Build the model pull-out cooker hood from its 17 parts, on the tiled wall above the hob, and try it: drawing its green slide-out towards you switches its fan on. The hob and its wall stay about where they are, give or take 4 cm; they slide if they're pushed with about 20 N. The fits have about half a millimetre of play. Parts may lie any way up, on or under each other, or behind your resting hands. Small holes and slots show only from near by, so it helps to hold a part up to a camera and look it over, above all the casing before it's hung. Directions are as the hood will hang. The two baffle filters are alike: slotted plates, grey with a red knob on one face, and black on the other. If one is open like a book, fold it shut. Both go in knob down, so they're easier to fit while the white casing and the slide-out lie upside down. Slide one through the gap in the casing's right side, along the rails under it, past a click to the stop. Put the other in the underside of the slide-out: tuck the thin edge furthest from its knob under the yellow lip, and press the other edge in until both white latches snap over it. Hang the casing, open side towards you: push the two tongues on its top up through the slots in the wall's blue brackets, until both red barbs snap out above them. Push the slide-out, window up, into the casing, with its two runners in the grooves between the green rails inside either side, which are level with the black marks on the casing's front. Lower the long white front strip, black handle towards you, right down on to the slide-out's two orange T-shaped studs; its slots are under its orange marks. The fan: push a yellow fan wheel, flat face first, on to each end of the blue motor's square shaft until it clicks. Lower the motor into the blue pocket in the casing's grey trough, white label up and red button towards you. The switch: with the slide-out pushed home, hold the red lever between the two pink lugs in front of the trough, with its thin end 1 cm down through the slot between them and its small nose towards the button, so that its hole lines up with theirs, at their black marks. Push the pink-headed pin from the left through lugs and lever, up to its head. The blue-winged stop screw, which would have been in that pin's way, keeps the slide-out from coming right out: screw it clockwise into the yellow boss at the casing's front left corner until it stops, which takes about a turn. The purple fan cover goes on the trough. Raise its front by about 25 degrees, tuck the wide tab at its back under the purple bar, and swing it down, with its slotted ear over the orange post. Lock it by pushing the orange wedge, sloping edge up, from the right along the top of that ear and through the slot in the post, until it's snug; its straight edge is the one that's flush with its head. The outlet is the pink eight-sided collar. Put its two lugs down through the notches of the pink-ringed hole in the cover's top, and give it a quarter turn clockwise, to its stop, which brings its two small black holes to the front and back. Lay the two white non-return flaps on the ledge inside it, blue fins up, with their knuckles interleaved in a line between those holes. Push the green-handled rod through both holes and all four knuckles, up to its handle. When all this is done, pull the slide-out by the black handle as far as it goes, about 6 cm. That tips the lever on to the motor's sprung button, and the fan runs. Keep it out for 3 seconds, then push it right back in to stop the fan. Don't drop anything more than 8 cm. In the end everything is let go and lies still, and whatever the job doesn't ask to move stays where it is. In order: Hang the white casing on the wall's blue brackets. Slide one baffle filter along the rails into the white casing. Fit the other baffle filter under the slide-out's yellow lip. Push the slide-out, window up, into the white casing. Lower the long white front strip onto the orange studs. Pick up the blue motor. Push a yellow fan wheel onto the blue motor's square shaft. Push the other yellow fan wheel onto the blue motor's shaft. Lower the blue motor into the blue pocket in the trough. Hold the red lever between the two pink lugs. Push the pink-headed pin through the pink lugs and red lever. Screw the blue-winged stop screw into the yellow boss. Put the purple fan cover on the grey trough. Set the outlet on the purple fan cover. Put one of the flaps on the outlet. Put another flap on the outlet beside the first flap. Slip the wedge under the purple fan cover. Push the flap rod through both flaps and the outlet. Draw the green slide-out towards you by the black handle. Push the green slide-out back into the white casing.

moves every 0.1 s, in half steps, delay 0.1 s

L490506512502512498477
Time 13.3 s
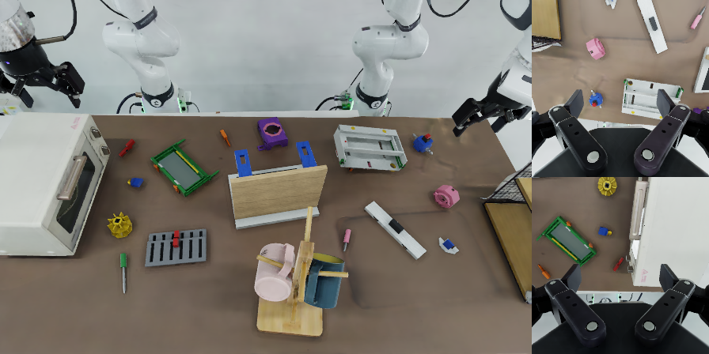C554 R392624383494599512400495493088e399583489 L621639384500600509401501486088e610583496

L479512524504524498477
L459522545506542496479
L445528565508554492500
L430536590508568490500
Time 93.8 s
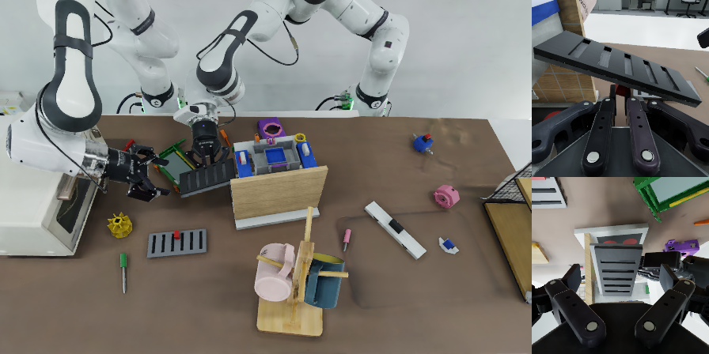C554 R442684380574564521482490598088e395588475 L465693386517530406402499482012e534632523

R518522496
R510518494
R510518494
R510518494
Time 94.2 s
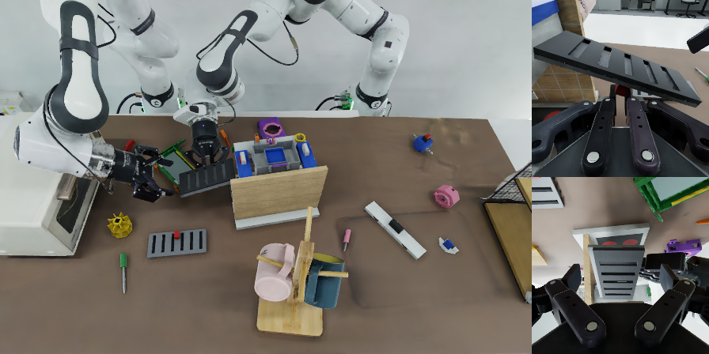C554 R443685381574564520482489598088e396588474 L465692386517530406402499482012e534632523

R510516496
R508514498
R502508498
R498504498
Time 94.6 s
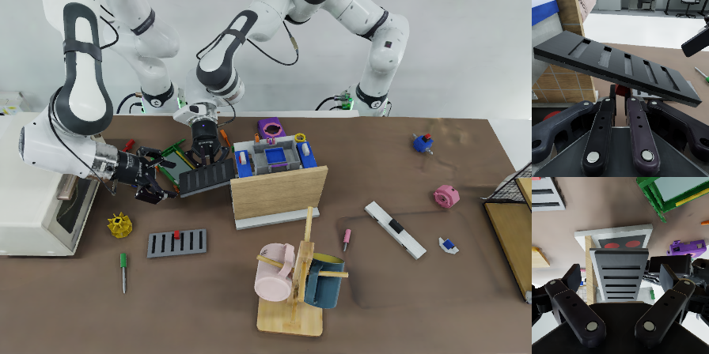C554 R445687380574564519484489598088e396589474 L465692386517530406402499482012e534632523

hold
hold
hold
hold
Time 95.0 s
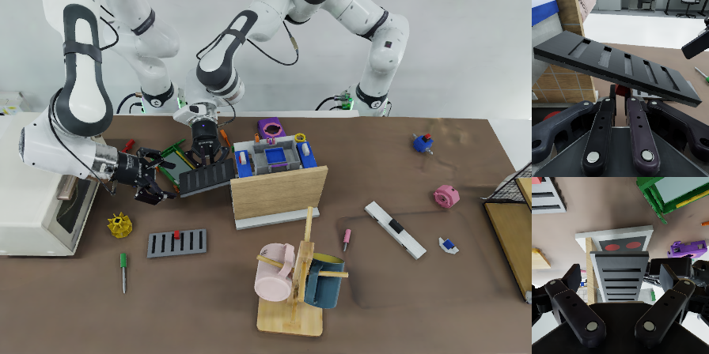C554 R444687380574564519484489598088e397589474 L465692386517530406402499482012e534632523

hold
R514508502
R528518505
R534526505
R536530507
R532530509
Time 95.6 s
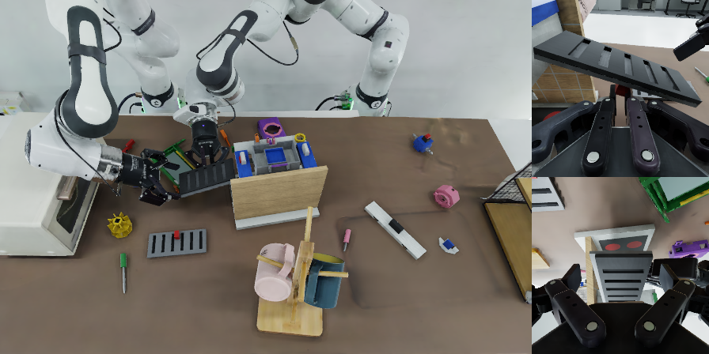C554 R448689380574564519484489598088e397589473 L465692386517530406402499482012e534632523

R526528509
R520524508
R518520508
R512514506
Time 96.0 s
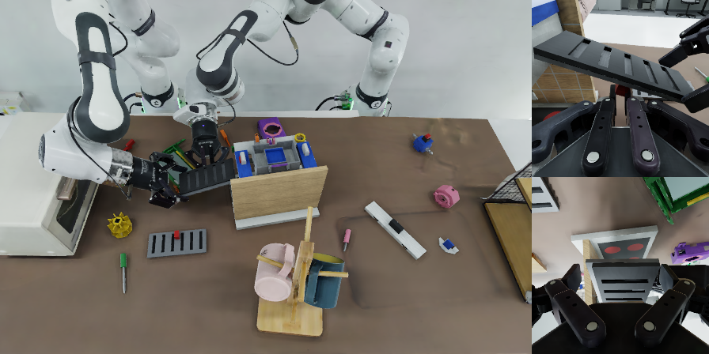C554 R452693381574564520484488598088e398590472 L465692386517530406402499482012e534632523

R508508506
R504504504
R502502504
R502502504
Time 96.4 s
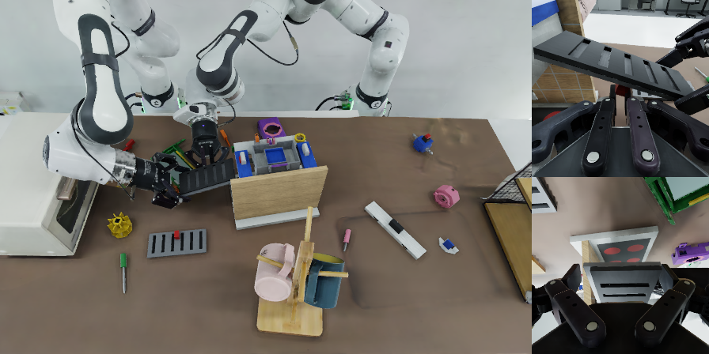C554 R453694382574564520484488598088e399590472 L465692386517530406402499482012e534632523

R502502504
R502502504
hold
hold
R496498502
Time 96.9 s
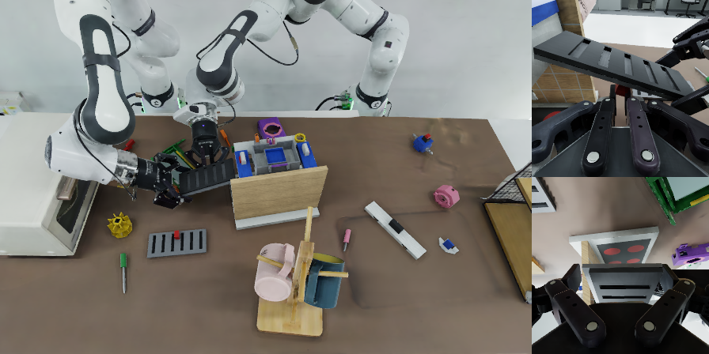C554 R453694382574564520484489598088e399590472 L465692386517530406402499482012e534632523

R496498500
R496496500
R498496502
R498498502
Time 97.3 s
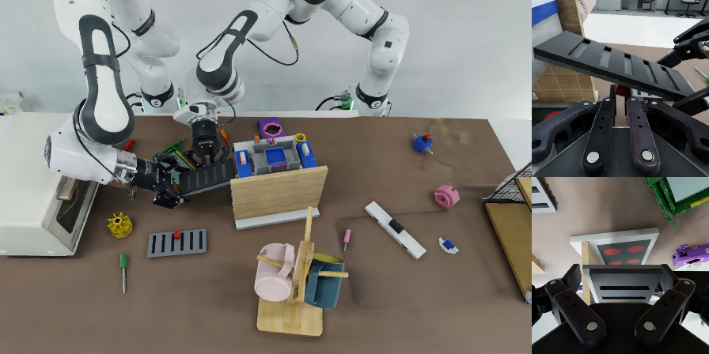C554 R453694382574564519484489598088e398590472 L465692386517530406402499482012e534632523

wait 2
R500496504
R500496504
R500496504
R500496504
hold
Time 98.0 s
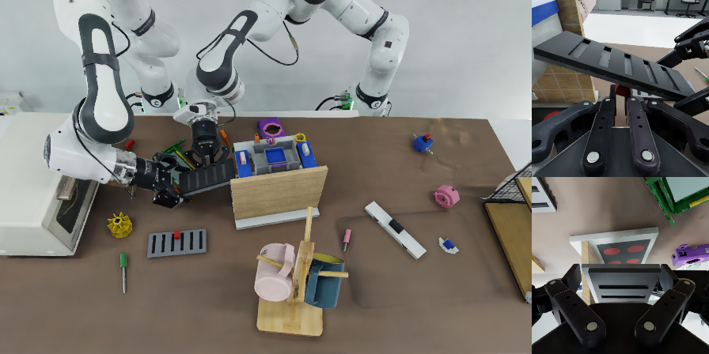C554 R453694382574564519484489598088e398589472 L465692386517530406402499482012e534632523

hold
hold
hold
hold
R500500500500500500460
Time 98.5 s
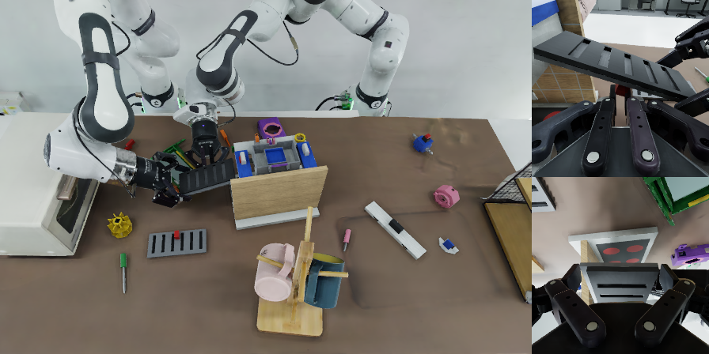C554 R453694382574564519484489598088e398589473 L465692386517530406402499482012e534632523

R500500500500500500460
R500500500500500500460
R500500502500500500460
R500500502500500500460
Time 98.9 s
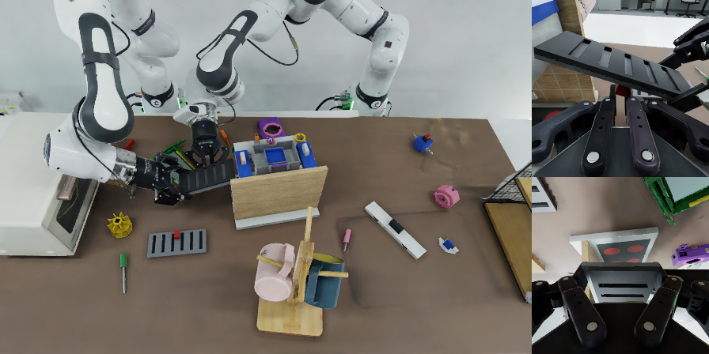C554 R453694382574564519484490598073e398589473 L465693386517530406402499482012e534632523

R500500502500500500460
hold
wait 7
L500500500500500500515
L500500500500500500515
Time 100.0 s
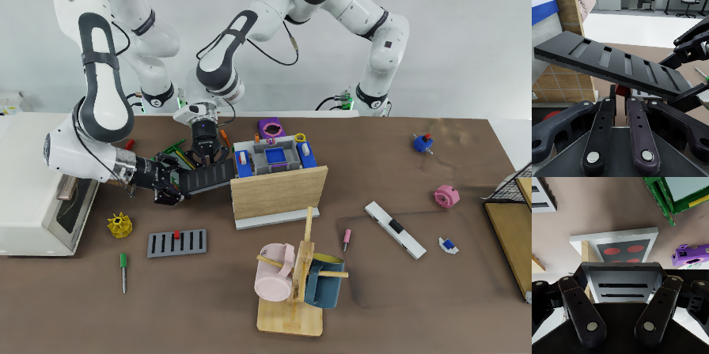C554 R453694382574564519484490598073e398589473 L465692386517530406402499482012e534632523

L500500500500500500515
hold
R502496494
R502496492
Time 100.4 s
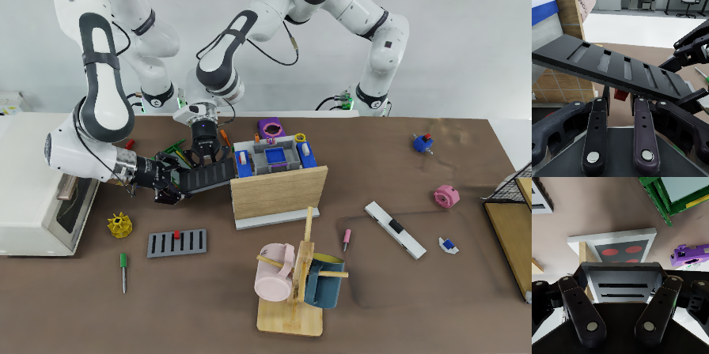C554 R453694383574564519484489598073e398589473 L465692386517530406402499482027e534632523

R502498494
R502498494
R502500494
R502500494
R502500494
R502500494
R500502496
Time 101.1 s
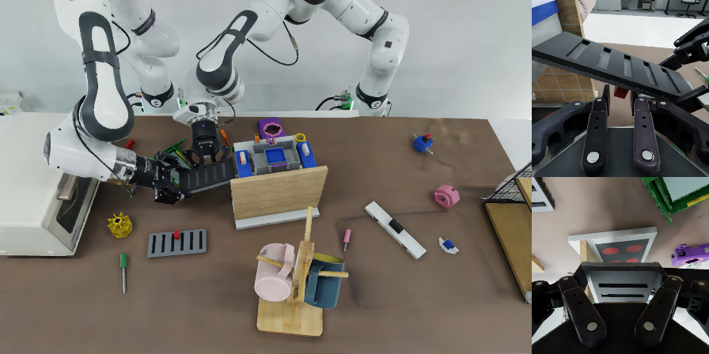C554 R453694383574564519484490598073e398589473 L465692386517530406402499482027e534632523

R500502496
R500504498
R500504498
R500504498
R500504498
R500504498
R500504498
R500504498
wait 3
